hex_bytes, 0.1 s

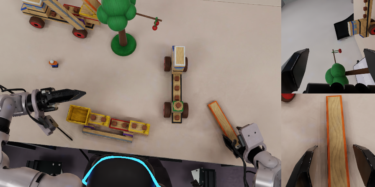R 285 880 115, -34 68 65, 90 2 44, 48. L -166 720 197, 98 0 18, -4 97 24, 79. Camera 917, 0 96 27, 100 0 0

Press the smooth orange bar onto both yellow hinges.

8008008008008008006E580080080080080080011A
